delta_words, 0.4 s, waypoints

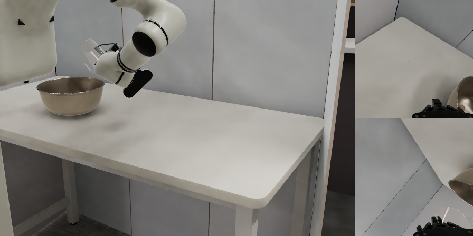R -218 237 1301, -24 4 97, -71 67 -20, 2. L -514 341 1398, 35 74 58, 93 -33 -13, 0. Camera 441, 0 32 95, 100 0 0

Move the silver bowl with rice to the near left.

R right 0 tipaway 0 close 2 L right 27 up 37 near 10 tipnear 1 ccw 3 tipleft 1 open 40
